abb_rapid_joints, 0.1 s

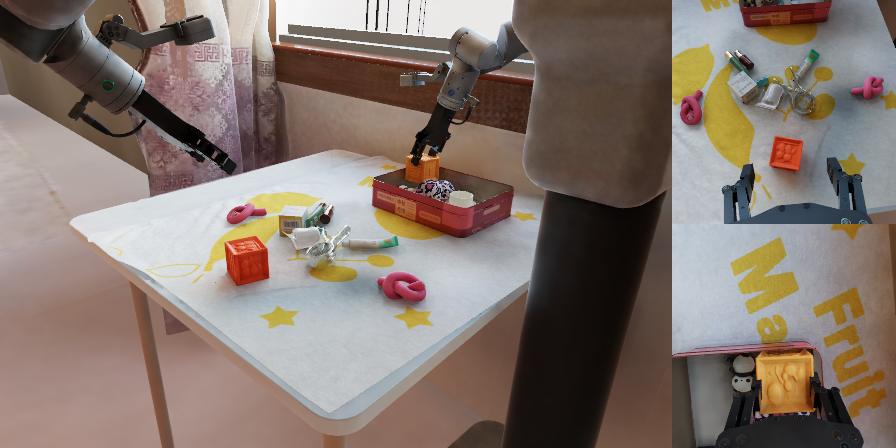R joints 51 54 -76 -102 120 30 -59, 453 -218 86, 38 1 -92, -1 -100 -2, 46. L joints -69 76 85 -78 -42 -9 -78, 383 327 199, 1 -71 -71, -100 -2 1, 72. Camera -225 623 384, 70 -60 -40, -65 -76 0
T_ROB_R: MoveAbsJ [51.3,53.9,-76.0,-101.7,120.2,30.3,-58.5], vmax, fine, tool0;
T_ROB_R: g_MoveTo 45.6;
T_ROB_L: MoveAbsJ [-69.3,76.1,84.8,-78.2,-42.5,-8.6,-77.9], vmax, fine, tool0;
T_ROB_L: g_MoveTo 72.4;

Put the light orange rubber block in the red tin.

T_ROB_R: MoveAbsJ [50.6,53.4,-76.5,-100.7,118.9,29.9,-57.4], vmax, fine, tool0;
T_ROB_R: g_MoveTo 35.1;
